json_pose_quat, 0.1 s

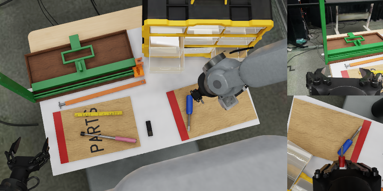R 302 -238 132, 10 3 -99, -36 93 -1, 17. L 286 322 169, 78 -24 -58, -27 -96 3, 89. Camera 120 1 1197, 20 -5 -98, -25 -97 0
{"right": {"position": [0.302, -0.238, 0.132], "rotation": [0.055, -0.183, 0.982, 0.007], "gripper": 0.017}, "left": {"position": [0.286, 0.322, 0.169], "rotation": [0.078, 0.882, -0.115, 0.451], "gripper": 0.089}}

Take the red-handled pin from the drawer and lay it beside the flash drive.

{"right": {"position": [0.293, -0.209, 0.125], "rotation": [0.053, -0.243, 0.969, 0.011], "gripper": 0.000}}
